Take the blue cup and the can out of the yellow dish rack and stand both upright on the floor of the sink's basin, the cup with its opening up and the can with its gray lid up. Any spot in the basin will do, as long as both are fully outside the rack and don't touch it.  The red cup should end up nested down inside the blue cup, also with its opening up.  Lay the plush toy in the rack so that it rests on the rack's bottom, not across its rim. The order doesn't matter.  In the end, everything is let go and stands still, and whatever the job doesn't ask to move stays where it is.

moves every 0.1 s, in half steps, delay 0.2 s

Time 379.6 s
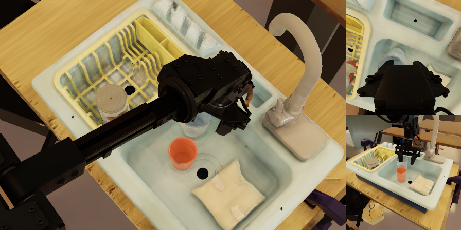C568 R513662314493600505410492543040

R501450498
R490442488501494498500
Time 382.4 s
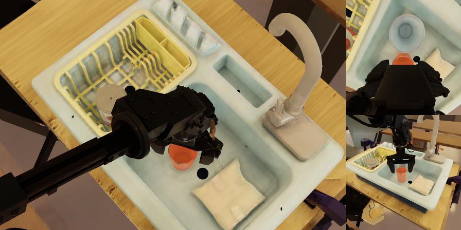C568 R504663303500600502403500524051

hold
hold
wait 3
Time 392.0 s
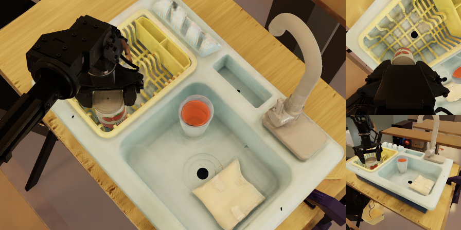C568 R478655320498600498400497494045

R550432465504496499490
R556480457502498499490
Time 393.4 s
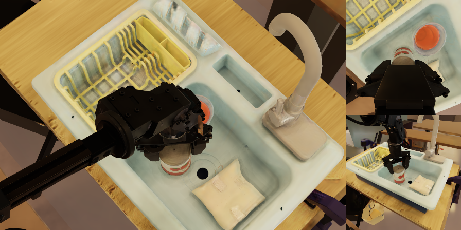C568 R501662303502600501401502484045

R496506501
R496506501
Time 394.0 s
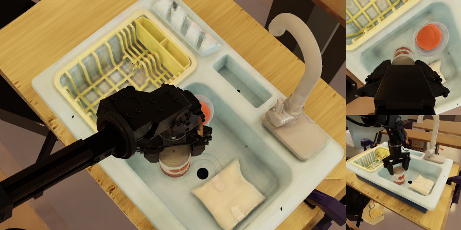C568 R501662303502600501401502484045

hold
R501500502500500500514
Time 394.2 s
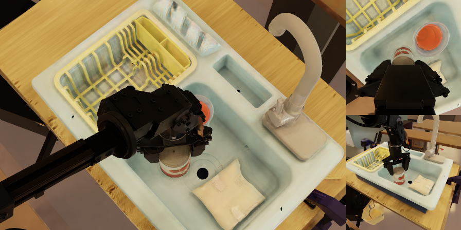C568 R501663303501600500401501484045

R500500500501500502508
R500498500500500500507
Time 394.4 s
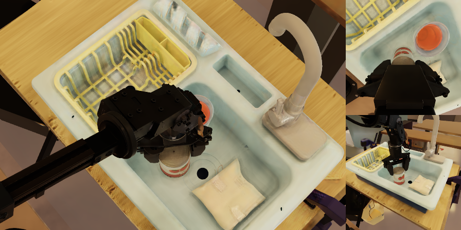C568 R501663303501600500401501484045

hold
R502478499
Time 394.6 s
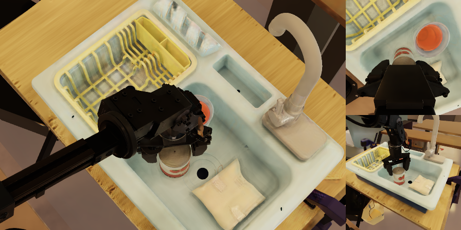C568 R500663303501600501401501484051

R500462500
R516460497502492499500
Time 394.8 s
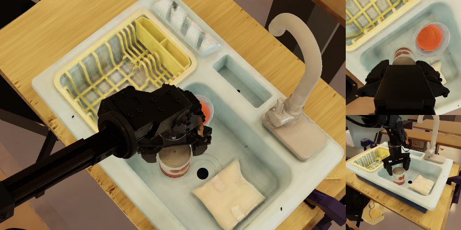C568 R500663303500600500401500484051

R531468491501482498500
R561482474501464498500
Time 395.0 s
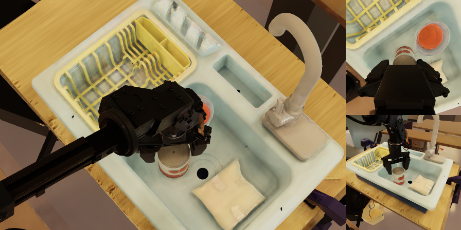C568 R500660303499600499402499482051

R588490460502446499500
R599506455500450500500
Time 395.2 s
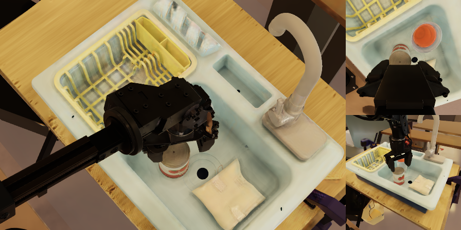C568 R504657302501600500404501471051

R596518456499456502500
R561542468499470502500
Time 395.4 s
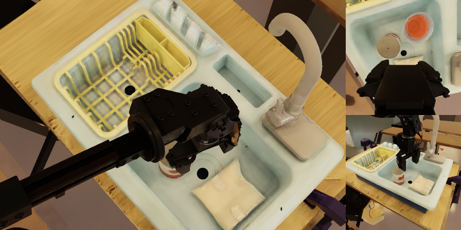C568 R513656298502600501413502450051

R535558475500486500500
R513546488
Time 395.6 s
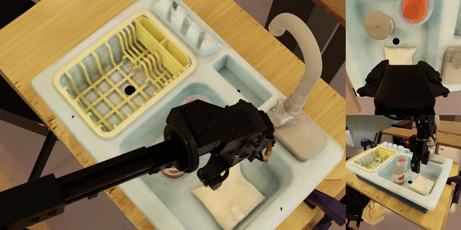C568 R521658295501600500422501437051

R500534494
R499518498
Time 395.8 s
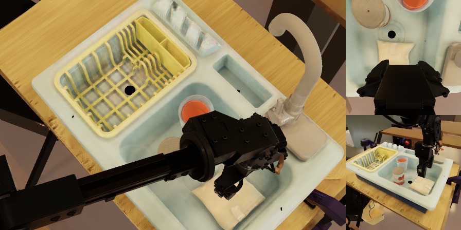C568 R524663293503600501425502434051

R499508498
R499504496
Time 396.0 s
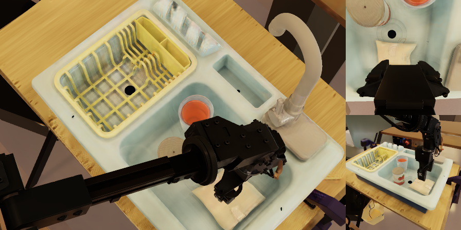C568 R524666293502600500425502433051

hold
hold
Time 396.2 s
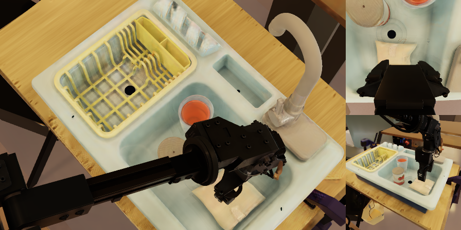C568 R524666293502600500425502433051

R498512499501500502494
R498524501501500502494
R496534499
R496540499
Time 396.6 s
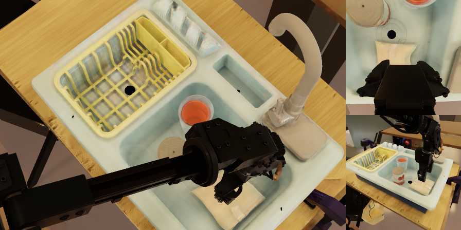C568 R524667293502600501425502434048

R496532499
R498524499
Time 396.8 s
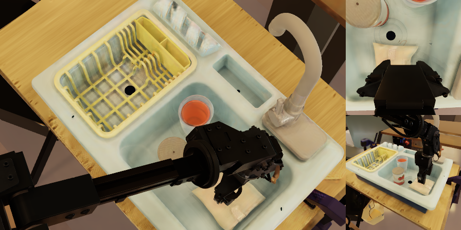C568 R524671293502600501425502434046

R498514499
R498510501
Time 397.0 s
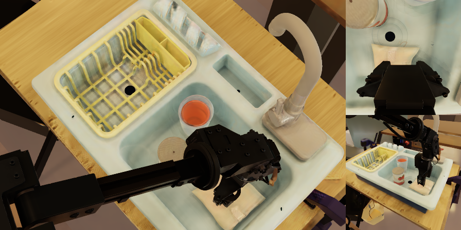C568 R524673293502600501425502434046

R498510501
R498510501
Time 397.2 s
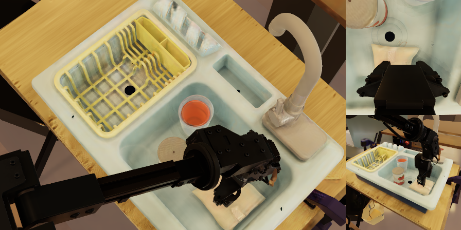C568 R524673293502600501425503434046

R498510499
R496510499
R498508501
R498506499
R498506499498500501460
R498506499498500501460
R499504498501500502468
